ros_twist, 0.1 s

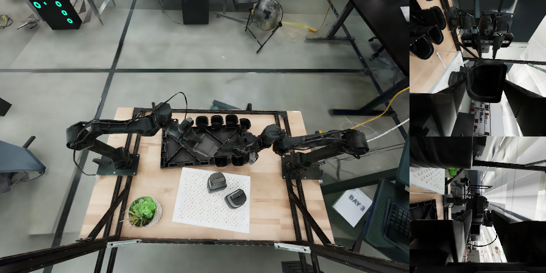R -4 -57 303, -24 97 7, -2 -8 100, 36. L 19 50 295, -51 -86 -7, -2 -7 100, 61. Camera -257 21 941, 43 1 -90, 2 -100 0

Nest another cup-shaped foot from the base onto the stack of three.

right_twist: {linear: {x: -0.031, y: 0.077, z: 0.009}, angular: {x: 0.03, y: -0.05, z: 0.07}}
right_gripper: {position: 0.036}
left_twist: {linear: {x: -0.002, y: -0.003, z: -0.006}, angular: {x: 0.04, y: 0.03, z: 0.01}}
left_gripper: {position: 0.046}
